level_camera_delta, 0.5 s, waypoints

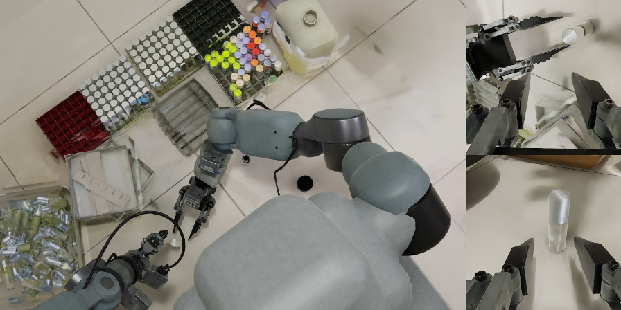R -125 1619 59, -38 44 -82, -91 -1 42, 40. L -169 1522 43, 32 85 40, -60 52 -61, 39. Camera 1659, 0 99 16, 100 0 0

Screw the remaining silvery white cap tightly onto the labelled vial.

R545440576551465525501 L529503542485461464501
